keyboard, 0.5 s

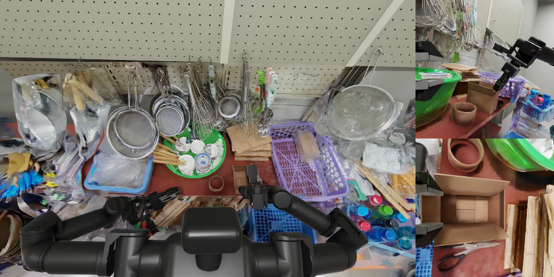R 206 1054 304, -3 91 42, 100 0 8, 41. L -139 984 266, 89 3 46, 5 99 -16, 27. Camera 1172, 1 87 49, 100 -1 0

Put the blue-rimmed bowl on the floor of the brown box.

R> a12 r51 w11 q16 l4 x1 L> x1
